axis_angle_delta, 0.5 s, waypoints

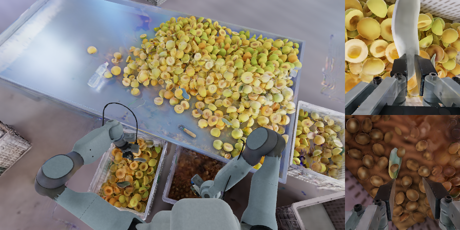R 225 -74 248, 16 6 -99, 67 -74 6, 37. L 379 330 349, -25 -16 -95, -97 5 25, 10. Camera 73 59 1528, 46 2 -89, 0 -100 -2

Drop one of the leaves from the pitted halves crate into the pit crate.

right position: 5.1 -2.4 16.3; rotation: 0.00 0.43 0.90 4.2; gripper: 3.7
left position: -5.8 -17.5 0.5; rotation: -0.39 -0.91 -0.15 10.6; gripper: 0.0
